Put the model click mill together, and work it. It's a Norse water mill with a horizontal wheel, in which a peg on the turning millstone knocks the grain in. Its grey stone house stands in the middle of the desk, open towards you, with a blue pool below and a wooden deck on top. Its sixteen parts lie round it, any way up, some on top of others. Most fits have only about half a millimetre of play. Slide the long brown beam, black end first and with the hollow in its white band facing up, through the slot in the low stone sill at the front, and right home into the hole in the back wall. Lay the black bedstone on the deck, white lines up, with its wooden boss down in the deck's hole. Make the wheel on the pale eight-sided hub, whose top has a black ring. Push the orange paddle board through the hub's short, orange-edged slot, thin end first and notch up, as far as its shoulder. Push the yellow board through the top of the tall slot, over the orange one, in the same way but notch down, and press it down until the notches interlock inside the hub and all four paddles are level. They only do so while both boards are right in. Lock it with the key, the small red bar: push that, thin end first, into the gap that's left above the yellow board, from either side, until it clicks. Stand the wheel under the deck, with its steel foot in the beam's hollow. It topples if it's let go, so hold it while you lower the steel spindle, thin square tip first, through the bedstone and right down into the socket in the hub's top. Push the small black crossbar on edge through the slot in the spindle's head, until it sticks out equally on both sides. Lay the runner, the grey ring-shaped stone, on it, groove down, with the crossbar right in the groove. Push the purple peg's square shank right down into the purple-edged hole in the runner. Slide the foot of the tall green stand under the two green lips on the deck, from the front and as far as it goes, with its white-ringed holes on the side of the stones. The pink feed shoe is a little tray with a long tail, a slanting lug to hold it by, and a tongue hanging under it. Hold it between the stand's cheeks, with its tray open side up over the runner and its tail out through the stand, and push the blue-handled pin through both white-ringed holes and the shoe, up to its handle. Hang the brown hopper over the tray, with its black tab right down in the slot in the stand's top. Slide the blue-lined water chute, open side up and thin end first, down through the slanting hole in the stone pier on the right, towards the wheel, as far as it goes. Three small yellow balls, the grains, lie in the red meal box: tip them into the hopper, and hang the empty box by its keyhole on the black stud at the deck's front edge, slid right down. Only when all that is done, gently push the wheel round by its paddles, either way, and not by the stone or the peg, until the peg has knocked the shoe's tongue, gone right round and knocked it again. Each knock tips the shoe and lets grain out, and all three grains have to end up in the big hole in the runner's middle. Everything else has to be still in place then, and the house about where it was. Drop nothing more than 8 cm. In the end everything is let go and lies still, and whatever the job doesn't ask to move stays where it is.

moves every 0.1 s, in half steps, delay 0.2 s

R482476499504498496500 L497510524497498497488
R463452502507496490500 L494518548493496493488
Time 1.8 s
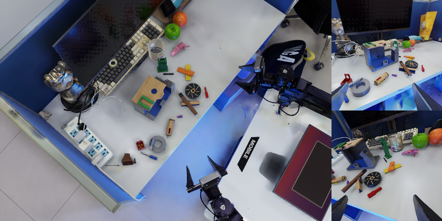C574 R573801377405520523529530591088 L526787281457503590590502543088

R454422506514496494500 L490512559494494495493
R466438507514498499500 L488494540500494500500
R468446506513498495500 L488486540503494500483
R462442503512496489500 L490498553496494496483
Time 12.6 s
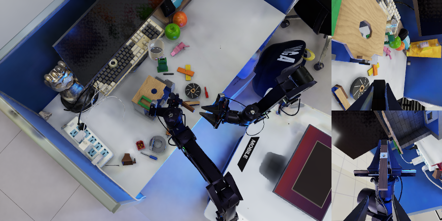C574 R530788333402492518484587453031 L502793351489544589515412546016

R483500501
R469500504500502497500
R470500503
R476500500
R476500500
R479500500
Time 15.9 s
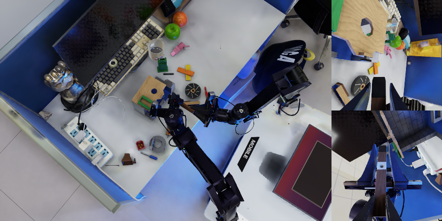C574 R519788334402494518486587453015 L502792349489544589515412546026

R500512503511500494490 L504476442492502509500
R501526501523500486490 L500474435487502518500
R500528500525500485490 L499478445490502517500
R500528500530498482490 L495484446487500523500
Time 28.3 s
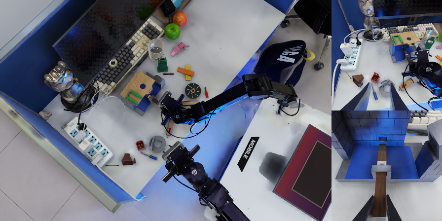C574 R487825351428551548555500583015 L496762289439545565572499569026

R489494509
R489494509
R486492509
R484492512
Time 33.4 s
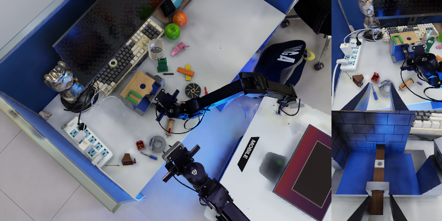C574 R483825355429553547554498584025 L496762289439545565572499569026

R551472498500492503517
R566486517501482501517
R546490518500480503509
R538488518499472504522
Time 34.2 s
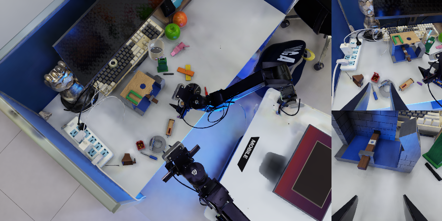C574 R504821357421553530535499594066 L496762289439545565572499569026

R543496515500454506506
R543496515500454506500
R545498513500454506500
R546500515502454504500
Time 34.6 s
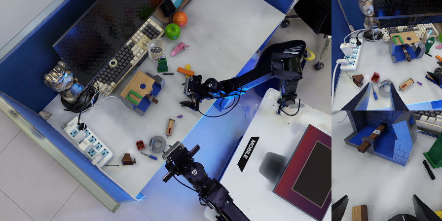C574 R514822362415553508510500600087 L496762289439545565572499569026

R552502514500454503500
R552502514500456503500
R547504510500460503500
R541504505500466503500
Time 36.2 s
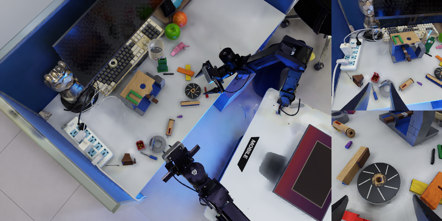C574 R535826373421551465459499591087 L496762289439545565572499569026

R504500493
R504500493
R504500493
R503500494
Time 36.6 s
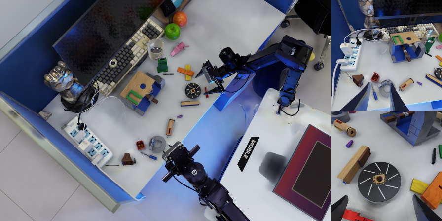C574 R535826373422551464458499591087 L496762289439545565572499569026

R501500496
hold
hold
hold
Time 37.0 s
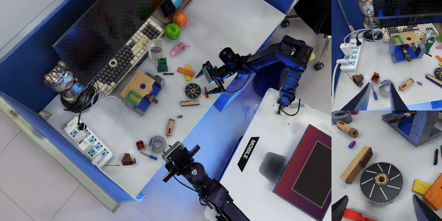C574 R535826372422550463457500590087 L496762289439545565572499569026

R488508492
R477514487
R473512491499500501500
R473506497
R477506498
R480506498
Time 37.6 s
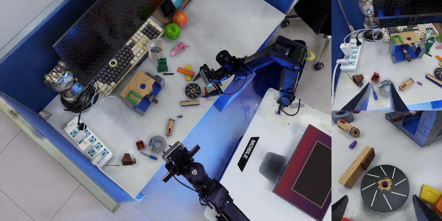C574 R532828370423550460455502589087 L496762289439545565572499569026

R482504499
R485502502
R485502502
R483504501
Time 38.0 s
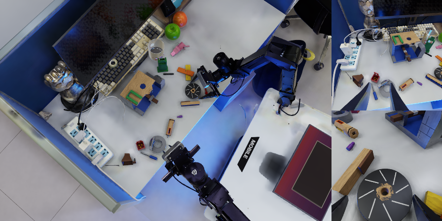C574 R530830368423550460455502589087 L496762289439545565572499569026

R484504499
R489500503
R493498505
R495498506501504501475
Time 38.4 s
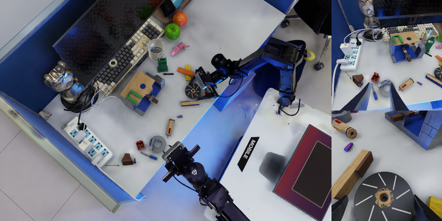C574 R528831367423550460455502589087 L496762289439545565572499569026

R495498506501504501475
R496498504501504501486
R496498504501502501487
R496498504501502501487
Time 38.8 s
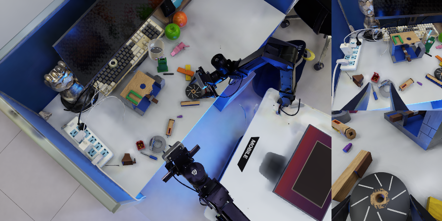C574 R528831368423550461456502590076 L496762289439545565572499569026

R497498503
R497498503
hold
hold
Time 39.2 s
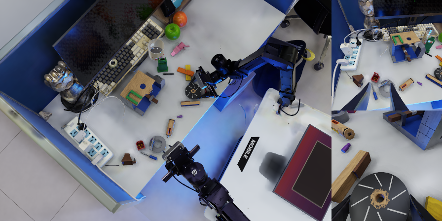C574 R527831368422550462457501590076 L496762289439545565572499569026

hold
R499480499
R499460499
R484438497499504499490
R474430496499506499490
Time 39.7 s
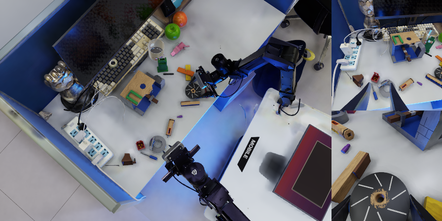C574 R527829368422550462457501590076 L496762289439545565572499569026

R459420492497510497490
R447412493498516496490
R440404492498520496490
R439406493497522497490
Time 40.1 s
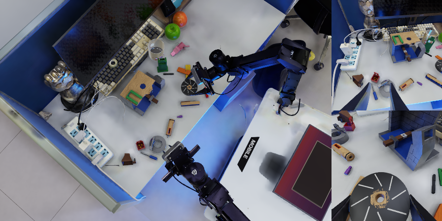C574 R520814367420549466461501592076 L496762289439545565572499569026

R432414495497522497490
R426418495498524496490
R429440495498522496490
R438464497498518496490
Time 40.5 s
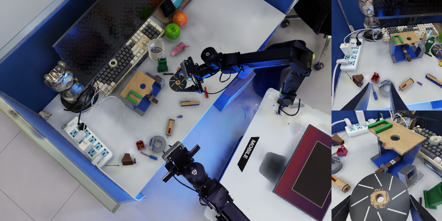C574 R506795365416549476473501596076 L496762289439545565572499569026

R439474499498516496490
R462482500500512497490
R456492498499510499490
R440500497499512499490
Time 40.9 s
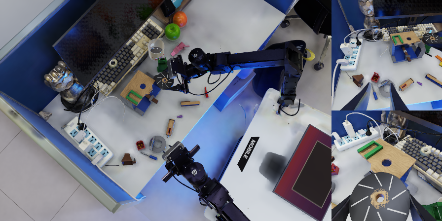C574 R493788364415550485483501599076 L496762289439545565572499569026

R429502495500514500490
R455498497500510500490
R462502500500508500490
R459504501501508501490
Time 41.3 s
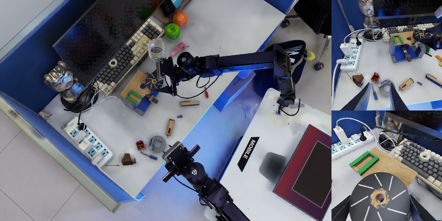C574 R482789363414550490489502599076 L496762289439545565572499569026

R459506498501506501490
R470504497500506500490
R476500500
R480502501
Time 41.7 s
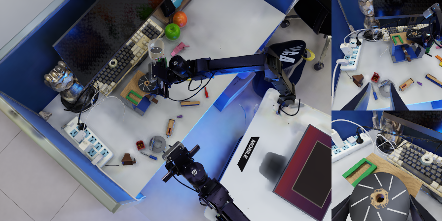C574 R474791362414550492492502600076 L496762289439545565572499569026

R483502501
R489502501
R490502502
R493504502
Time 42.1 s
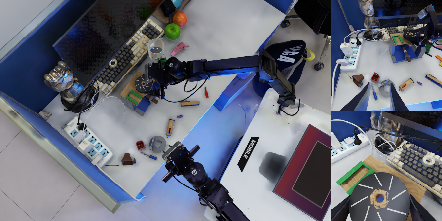C574 R471793362414551493494502600076 L496762289439545565572499569026

R496504502
R496500502
hold
R499496501
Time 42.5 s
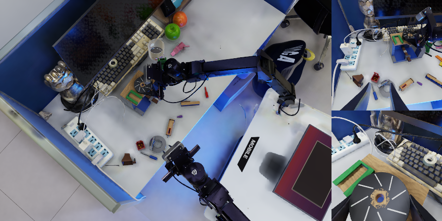C574 R470795362414551493494502600076 L496762289439545565572499569026

R499494501
R499494501
R499494501
R499494501
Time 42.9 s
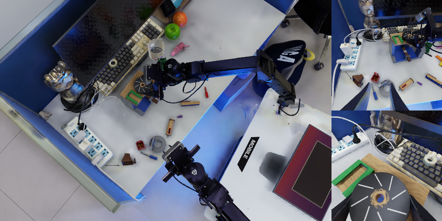C574 R470795362414551493494502600076 L496762289439545565572499569026

R499494501
R499494501
R500494500
R500494500
R500496500
R500496500
hold
R500496503500502500490
R500496506
R500498503
R500496503
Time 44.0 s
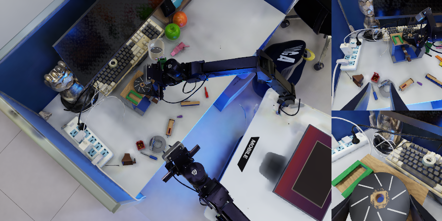C574 R470795362414550494495502600076 L496762289439545565572499569026

R500496503
hold
hold
hold
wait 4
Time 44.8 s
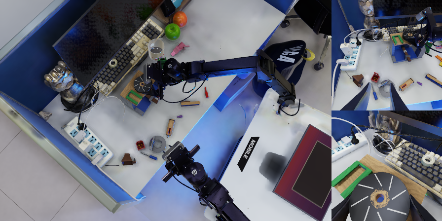C574 R470795363414550495495502600076 L496762289439545565572499569026

R500504500
R499508501500502500490
R500514500
R500520500501502499490
R504532498501500493490
R507536498500500492490
R508544497499500489490
R508546497499500489490
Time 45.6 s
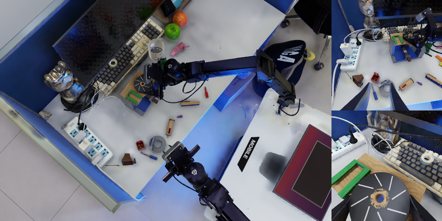C574 R470796363414551496496502600076 L496762289439545565572499569026

R508544497499500489490
R508544497499500489490
R508544497499500489490
R508544497499500489490
R503530497500498494490
R500514497500498497490
R503512497
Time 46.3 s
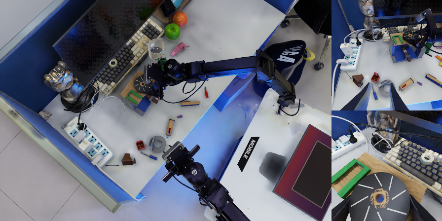C574 R470796363414551496496502600076 L496762289439545565572499569026

R503516497
R503516497
R503516497
R504516498
R504516498
R504514498
R504514498
R504514498
R503512500
R503512500
R503512500
R503510500
R503510500
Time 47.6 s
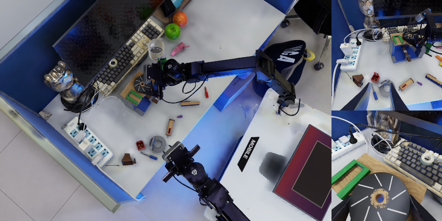C574 R469796363414550496496502600076 L496762289439545565572499569026

R503512500
R503512500
R503510500
R503510500
R503506500
R503500497500500500490
R503494497
R501488499
R501484496
R500478497500498503490
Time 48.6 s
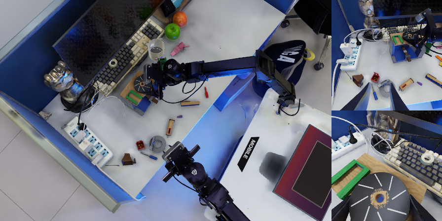C574 R469796363414551496497502600076 L496762289439545565572499569026

R498478496
R497480497
R497480497
R497480497
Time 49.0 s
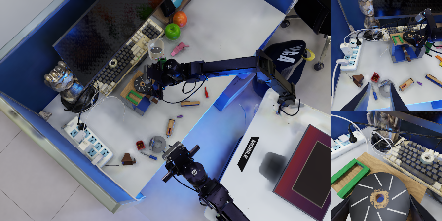C574 R470796363415552496497502600076 L496762289439545565572499569026

R498480496
R497480497
R497480497
R497482497
R499482499
R499482499
R497484500
R496484502
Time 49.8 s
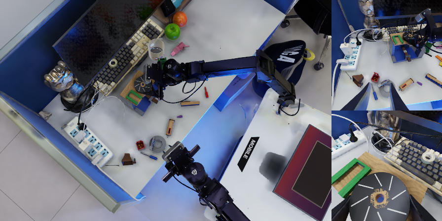C574 R470796363415552495496502600076 L496762289439545565572499569026

R496484502
R496484502
R496488502
R497494503
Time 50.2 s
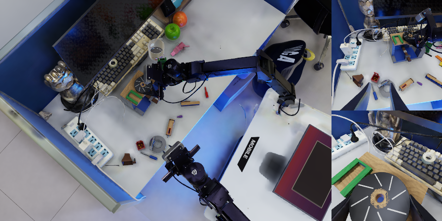C574 R470796362415552495495502600076 L496762289439545565572499569026

R497496503
hold
hold
R499502501
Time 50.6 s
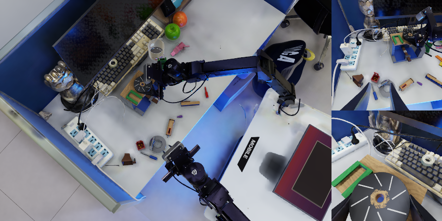C574 R470795362414550495495502600076 L496762289439545565572499569026

R499508499499502499490
R499512499
R500516500
R500522500
R503532500500500494490
R507540501500502492490
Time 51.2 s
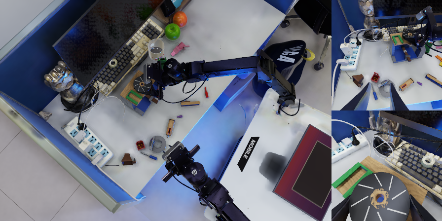C574 R469794362413550495495502600076 L496762289439545565572499569026

R509546502499502489490
R507544501499502489490
R510546501499500489490
R510544501499500489490
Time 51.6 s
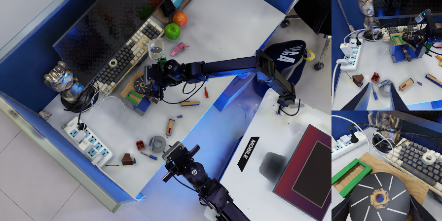C574 R470797362414551495496502600076 L496762289439545565572499569026

R510542501499500486490
R511540499499500486490
R511538499498500487490
R507524501498500493490
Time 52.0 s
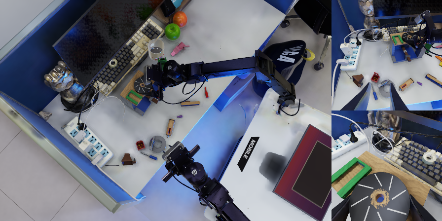C574 R470798362414551495496502600076 L496762289439545565572499569026

R503508500500500497490
R503508500
R503510500
R503510500
R503510500
R503510500
R503510500
R503510500
R503510500
R503508500
R503508500
R503508500
R503508500
R503508500
R503508500
R503508500
R503506500
R503506500
R503506500
R503506500
R503506500
R503506500
R503504500
R503506500
R501504501
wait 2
R500502500
R500500500
R500500500500502500514
R500500500500502500510
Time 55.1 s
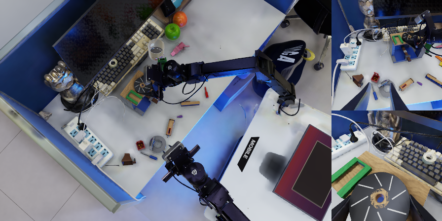C574 R470798362414551495496502600076 L496762289439545565572499569026

R500498500500502500506
R499498504
R499498504
R499496504
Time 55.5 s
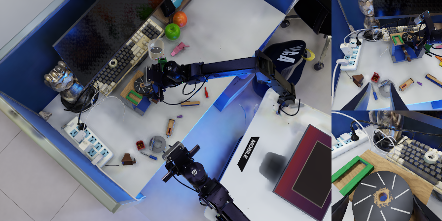C574 R470798361415552495495502600085 L496762289439545565572499569026

R517488505
R536478508
R544468505
R541458502500498506500
R537472480502508513485
R526474456503520524485
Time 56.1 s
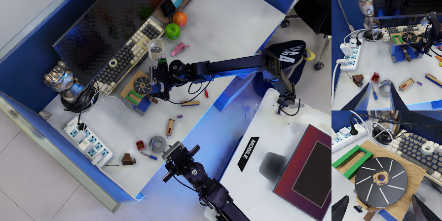C574 R478799363417556496497502600085 L496762289439545565572499569026

R505484447503528532474
R490490464503534535480
R482494484504538534487
R481502485503538532495
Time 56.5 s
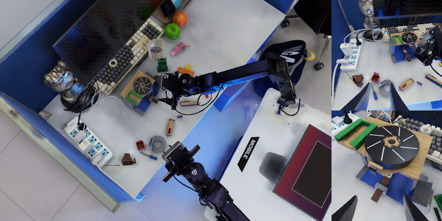C574 R487806357417555510511499599057 L496762289439545565572499569026

R482504484502536531500
R484502485502536531500
R483482490500524527500
R483478490498518526500
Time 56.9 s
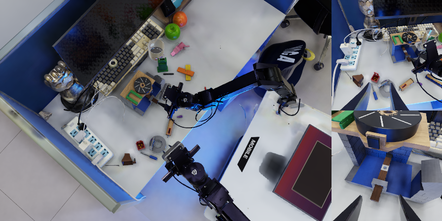C574 R487816354418548533535496594049 L496762289439545565572499569026

R478478491499518528500
R481484488498516526500
R480480490497510521500
R474472493497508521500
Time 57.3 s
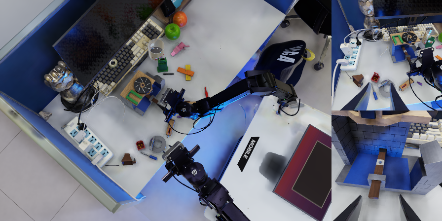C574 R488822354421543545547495588049 L496762289439545565572499569026

R474472493498506520500
R477476493498504520500
R476474491497504519500
R476472491497504519500
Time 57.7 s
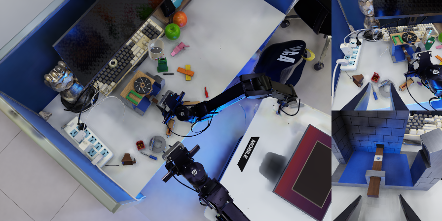C574 R487825354423540549552495585049 L496762289439545565572499569026

R477472490497504519500
R480470490498502517500
R481464491498500517500
R480460490497500519500
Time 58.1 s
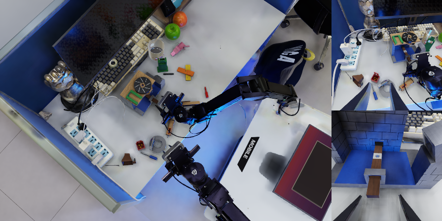C574 R486827354424540552555496583049 L496762289439545565572499569026

R480460490497498519500
R481460491497498519500
R481462491497498516500
R485470492498498511500
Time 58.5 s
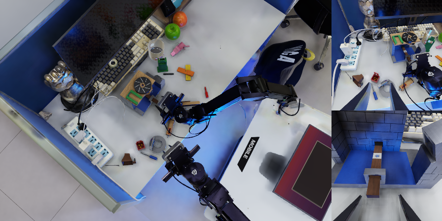C574 R486827354424538552556497583049 L496762289439545565572499569026

R490478493499498507500
R494486495
R497490497
R499494499
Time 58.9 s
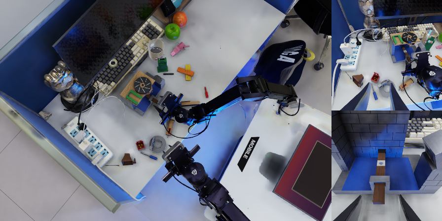C574 R484824353422535552555500583049 L496762289439545565572499569026

R499496499
hold
hold
R489504509
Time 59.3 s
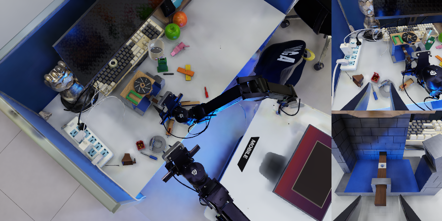C574 R484823353421534551555501584049 L496762289439545565572499569026

R482508516
R488514516
R491522513
R486518509
R486516512
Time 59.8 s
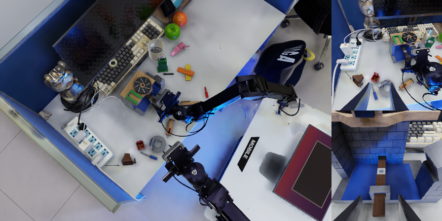C574 R481823355421534551555502584049 L496762289439545565572499569026

R492516509
R493516507
R493518507
R491520510
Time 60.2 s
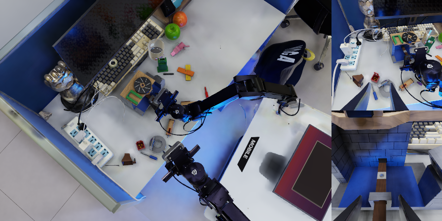C574 R479823356421533551555502584049 L496762289439545565572499569026

R491520510
R496518507
R502516504
R501514501503500494470
